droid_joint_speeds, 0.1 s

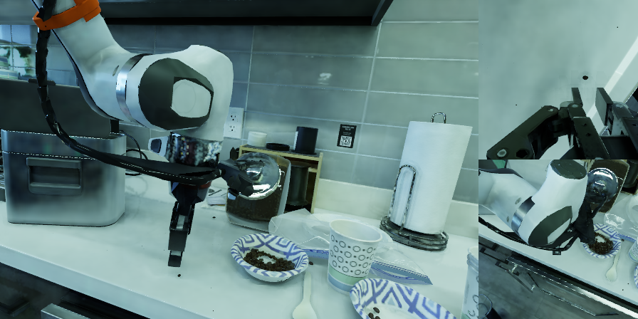R joints -5 17 5 -121 4 135 -132, 560 17 41, -6 8 -99, -78 -63 0, 22. Camera 258 -278 300, 84 51 -18, 54 -84 10

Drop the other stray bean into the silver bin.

[-0.03, 0.12, 0.00, 0.01, -0.01, 0.11, -0.02, 0.75]
